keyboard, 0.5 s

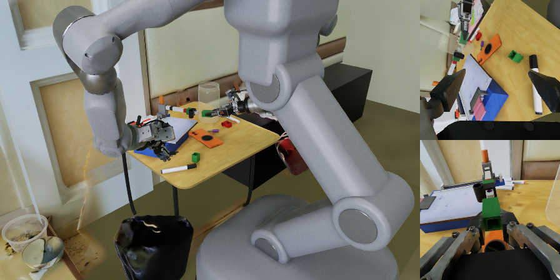R -7 589 1312, -88 35 33, 37 4 93, 24. L -124 572 1053, 48 43 77, 23 78 -58, 88. Camera 713, 0 48 88, 100 0 0

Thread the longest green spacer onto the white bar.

R> a5 w4 i4 j4 x24
